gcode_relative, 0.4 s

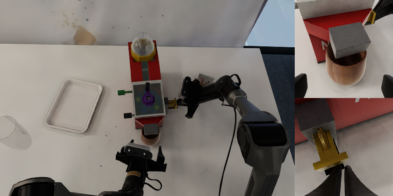R 442 -151 56, 17 58 -80, 97 -26 2, 4. L 241 -17 92, 85 -19 -50, -22 -98 0, 92. Camera -5 -18 854, 50 0 -86, 2 -100 1

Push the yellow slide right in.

T1 G91 G1 X-1.1 Y12.3 Z0.4 A-0.2 B-0.3 C-0.3 S3.6
T2 G91 G1 X0.0 Y0.0 Z0.0 A0.0 B0.0 C0.0 S92.2
